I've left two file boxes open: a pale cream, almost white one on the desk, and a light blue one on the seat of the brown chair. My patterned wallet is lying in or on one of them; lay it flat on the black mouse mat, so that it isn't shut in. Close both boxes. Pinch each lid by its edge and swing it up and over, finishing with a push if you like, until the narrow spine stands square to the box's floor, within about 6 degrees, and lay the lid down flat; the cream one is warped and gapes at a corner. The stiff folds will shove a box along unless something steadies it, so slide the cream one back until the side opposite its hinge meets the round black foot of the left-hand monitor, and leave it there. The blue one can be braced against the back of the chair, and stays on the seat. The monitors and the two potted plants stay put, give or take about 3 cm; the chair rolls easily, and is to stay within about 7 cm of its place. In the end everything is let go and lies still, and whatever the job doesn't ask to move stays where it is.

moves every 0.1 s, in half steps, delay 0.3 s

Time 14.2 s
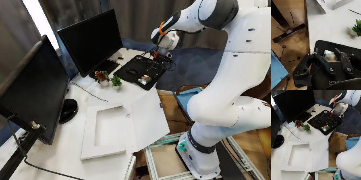C547 R535654428464585463410479539058e582526359

R523440414479452548500
R524438418479452548500
R523438422479452548500
R523442424479452548500
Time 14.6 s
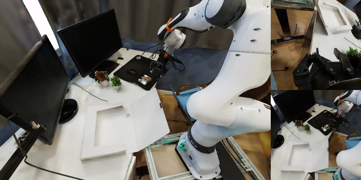C547 R538646414457571445410462520056e587526357

R512470428484462536500
R502500430489472526500
R501516454493482512500
R505518474497490505500
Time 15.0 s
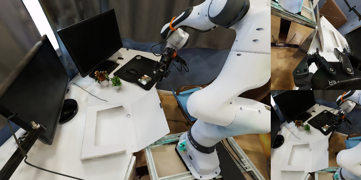C547 R541634397457551425421439503056e589525357

R511514495
R512512507
R514510511
R514510511
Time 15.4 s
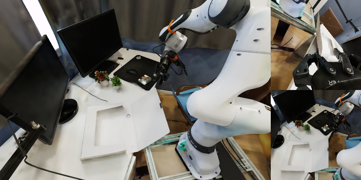C547 R539634389460544420427432499056e590526357

R512510511
R507510510
R501508510
R497506509
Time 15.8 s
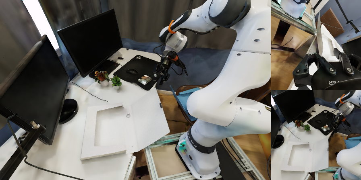C547 R540634388461544419427432498056e590526357

R496504507
R497502505
hold
hold
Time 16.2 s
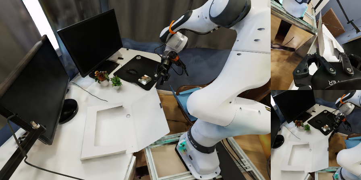C547 R541635389461545420427432498056e591526358

hold
hold
hold
R488510474
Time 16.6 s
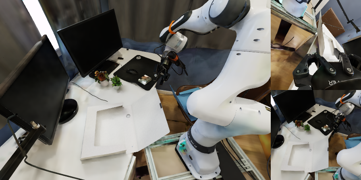C547 R541636390461545420427432498056e591527359

R477524451
R469536430498498501491
R463540417498498501491
R463536417500500500489
R465532423
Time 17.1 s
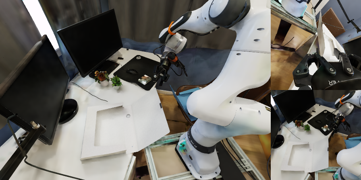C547 R540638387461545419426432498055e591527359

R472522435502502501493
R480512447
R489502464505504503460
R493496477506504505460
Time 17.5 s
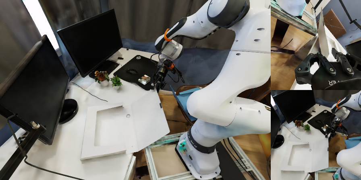C547 R534644377463543418426433498043e589527359

R497492484506502505463
R499490488506502505474
R499492488506502505483
R499492488506502505493
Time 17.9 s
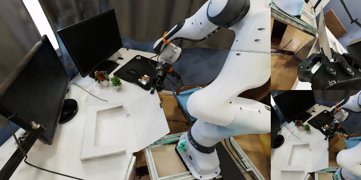C547 R533646373463543417425434499027e588526358

R500494487
R502496491
R501496496
hold
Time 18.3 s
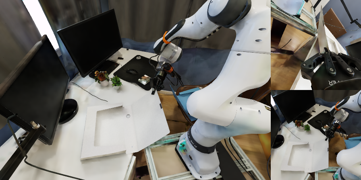C547 R532646373462543418426433498003e588525357

hold
hold
hold
R475488495500504487497
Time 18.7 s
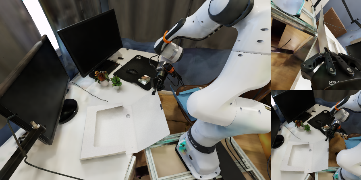C547 R533645372462545419426432498003e587523355

R452472485503508474497
R424460477503514462497
R410450470504516451497
R402448466505518446497
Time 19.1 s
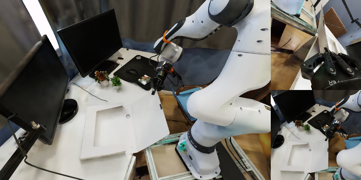C547 R531645371461545420426433498003e586522353

R402452466505520446497
R401460469503522447497
R400466473501524448497
R398474480499524448497
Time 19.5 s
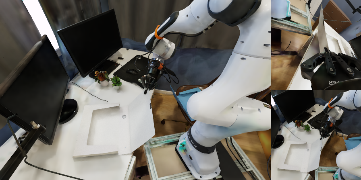C547 R517638368466554423414449502003e579517346

R396478487498526451497
R388482496496524451497
R384486503494524452497
R382492510492522450497
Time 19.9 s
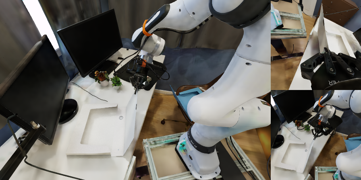C547 R504634364472562426406468509003e573514338

R380500517489520449497
R382510525487518448497
R384518530484516446497
R391526534482512447497
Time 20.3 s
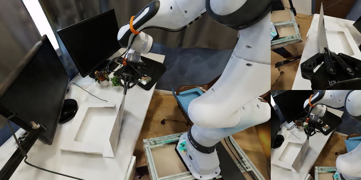C547 R486630361481568429402493520003e567515338

R395530540482510445497
R397528545482508445497
R395526548482508445497
R400526549484508446497
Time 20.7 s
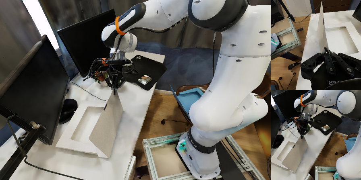C547 R472631361494569428405518526003e559523348

R402528550485506448497
R426526545489506462497
R450524542493506475497
R472520538496506487497
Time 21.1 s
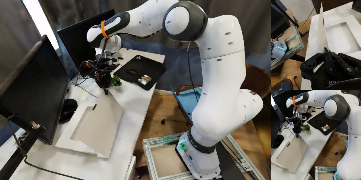C547 R459632362510564424413542524003e546538358

R484512536498506492497
R487506535500506494497
R488504531500506494497
R489504526501506496497
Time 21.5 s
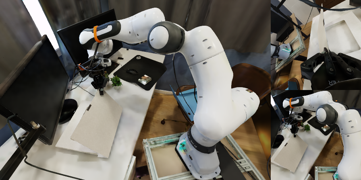C547 R453635364517560422418553522003e537551362

R490504522
R492502517
R495502512
R496502507
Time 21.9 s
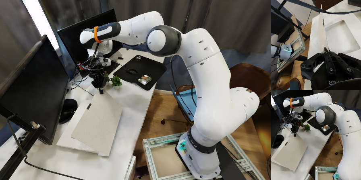C547 R452635366517558421420555523003e536555364

R495500506
R495500506
R497500505
R497500505
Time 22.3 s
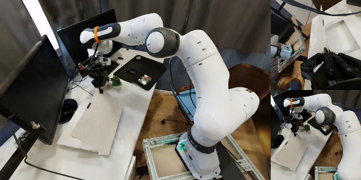C547 R452635367517558420421556524003e535556364

R497500503
R497500503
R497500503501502504525
R497500503501502502525
R500500500501500502523
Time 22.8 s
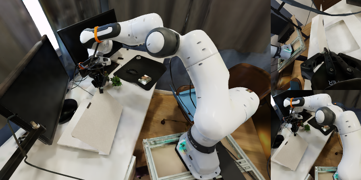C547 R452635368517559421421556524003e535557364

R514494490497496497513
R514494485495496497500
R514494483495494497500
R516494485495496497500
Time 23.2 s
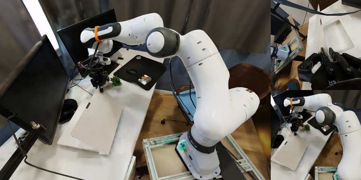C547 R450636370514561422420553528027e535557364

R513496488
R510498493
R507496496
R504496499
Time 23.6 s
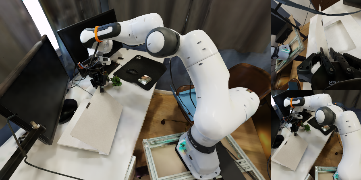C547 R450636369515560421420554526029e535556364

R502494501
R485464498
R465436494
R447416503503500503500
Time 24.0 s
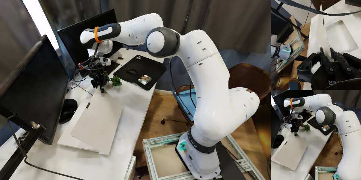C547 R451636368516559421420555525029e535556364

R434408515509500503500
R454426514519498509500
R479446508527496513500
R513466494537492520495
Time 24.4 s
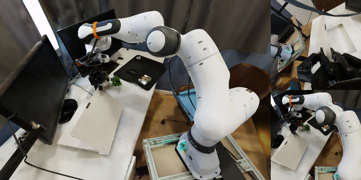C547 R449628368516560421419553524029e535555363

R521484492535492519495
R546486478544488522500
R562490469552484528495
R576494461560482534495
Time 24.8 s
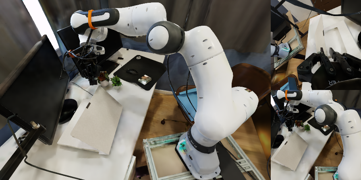C547 R444618368513569429414544527025e536547358

R592526452566482539490
R606560443566484539494
R623614430563486538488
R642664416558486535492
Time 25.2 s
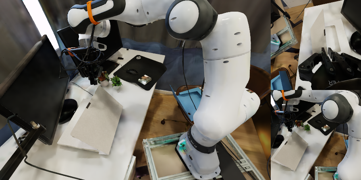C547 R447614366503585447406521528018e547528346

R639692413547488526490
R630696418538492516500
R571652445526496509500
R495586475517498508500
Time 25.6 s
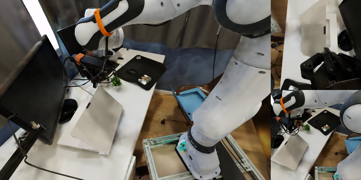C547 R451620360481595477403486522004e560512324

R440540495509498508500
R412530507502500508500
R388524510497502497500
R370520513492502488500
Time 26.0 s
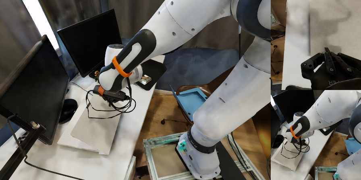C547 R466644351479597489403481516001e562510317

R357530517490504488500
R349542520491504492500
R354562520493504496500
R359578517493504498500
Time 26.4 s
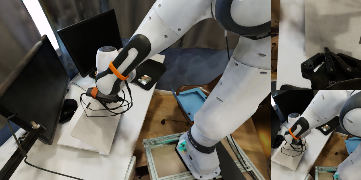C547 R457646352482598491402484515001e557513325

R373584515494504500500
R387584513494504500500
R443550504
R493514496
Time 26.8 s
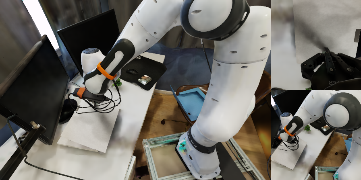C547 R441652355484598490402486515001e546521335

R549490488
R589476482
R626476473
R651478468
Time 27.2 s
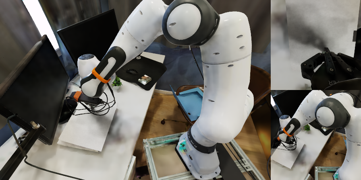C547 R436659356485598487402488516001e540527340

R663482466
R669484466505500503500
R638514474507500504500
R605542481507500504500
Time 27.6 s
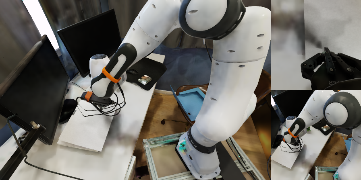C547 R453658353486598486402489518001e548520336

R553572488506500505500
R508592493
R467582501
R437572504
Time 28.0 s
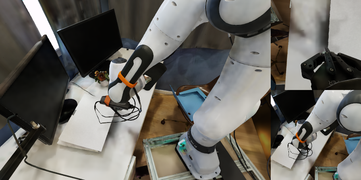C547 R475662349487598488402489518001e557514328

R416548504
R402528508
R403516510
R409512510
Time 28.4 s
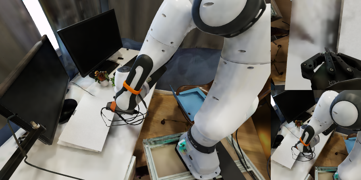C547 R478672349486598488402488516001e552517334

R421512507
R425510508
R438510504
R445508504
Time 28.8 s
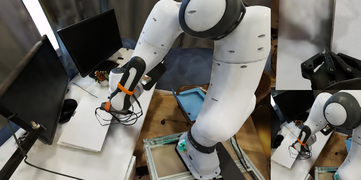C547 R469673350485598488402487516000e548521337

R451506502
R452506502
R455504503
R457504502
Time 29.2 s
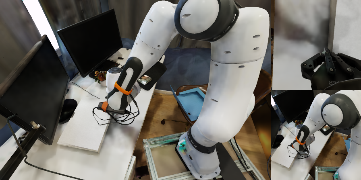C547 R467674351486598488402488516000e546522337

R464502504
R472500504
R475494505
R473492506
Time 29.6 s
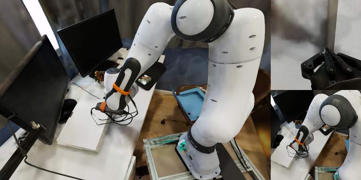C547 R464675350486598487402488517000e544524338

R475492505
R475492505
R507482510
R539474513
R566456547506500498500
R592442577510500493500
R609428614516498483500
